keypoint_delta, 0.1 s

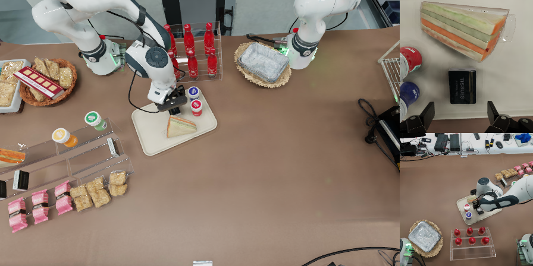R -172 859 513, -5 99 13, -93 0 -37, 78. Camera 949, -4 92 38, 100 4 0

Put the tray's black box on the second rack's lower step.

R501507498499501502500501501
